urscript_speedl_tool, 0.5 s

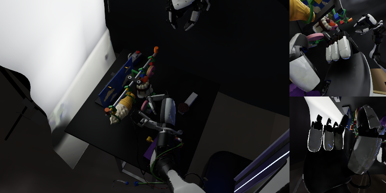R 148 632 734, -11 82 -56, 98 1 -19, 25, tips 36 96 70, 38 46 75, 22 74 7, 37 72 -7, 50 71 -23. L 3 747 436, -55 61 57, 48 -33 81, 42, tips 24 -104 79, 24 -36 81, 19 -76 9, 34 -74 0, 49 -77 -18. Camera 832, 0 84 54, 100 0 0

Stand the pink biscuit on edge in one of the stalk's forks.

speedl(in_tool([-0.047, 0.008, 0.072, -0.07, -0.04, -0.04]), a=5) # right
rq_move(173) # right
set_thumb([0.000, 0.000, 0.000]) # right
set_index([0.000, 0.000, 0.000]) # right
set_middle([0.000, 0.000, 0.000]) # right
set_ring([0.000, 0.000, 0.000]) # right
set_little([0.000, 0.000, 0.000]) # right
speedl(in_tool([-0.024, -0.002, -0.044, 0.01, 0.00, 0.00]), a=5) # left
rq_move(85) # left
set_thumb([-0.002, -0.012, 0.002]) # left
set_index([-0.002, 0.010, 0.002]) # left
set_middle([0.000, 0.000, 0.000]) # left
set_ring([0.000, 0.000, 0.000]) # left
set_little([0.000, 0.000, 0.000]) # left
